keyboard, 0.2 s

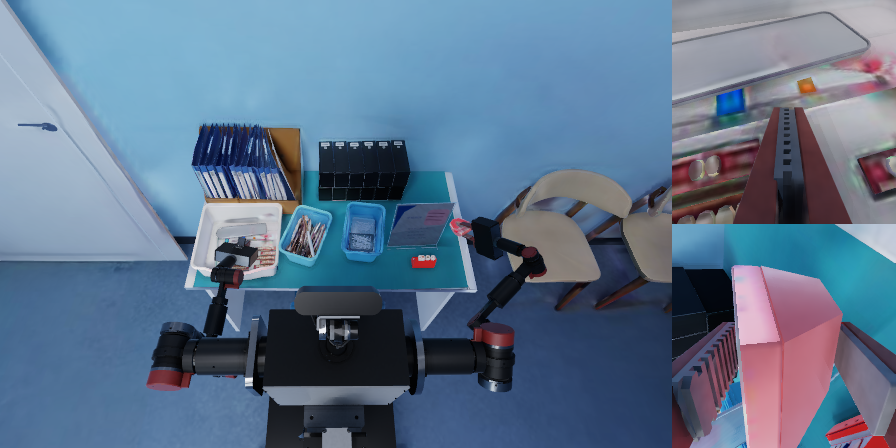R 533 1224 742, -40 62 68, 31 79 -54, 45. L -336 1334 731, 15 63 76, 98 0 -20, 0. Camera 1359, 2 85 53, 100 -2 0

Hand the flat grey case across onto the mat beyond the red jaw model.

R> a18 f22 w43 k1 q3 l1 x6 L> w4
